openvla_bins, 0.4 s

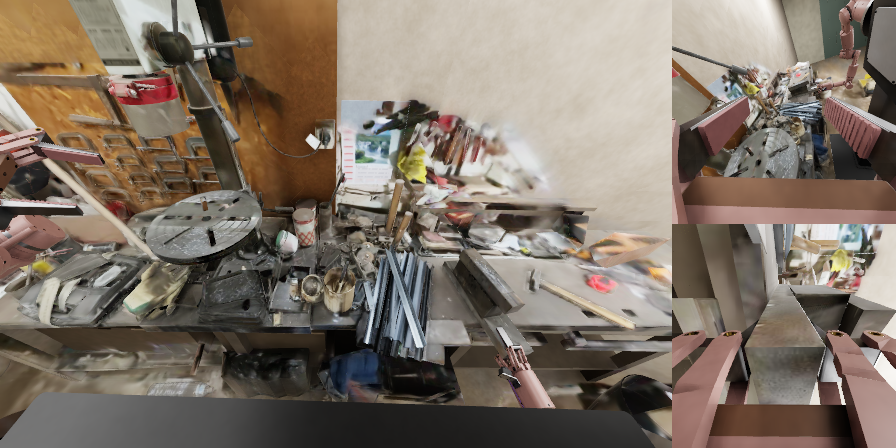R 514 352 724, -2 -67 75, 1 -75 -67, 33. L -342 -57 320, 90 7 42, 14 88 -45, 80. Base. Head 0 41. Camera 758, 1 -75 -66

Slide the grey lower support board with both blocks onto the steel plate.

127 129 130 127 128 127 0 128 128 128 128 128 128 254 128 128 128 128 128
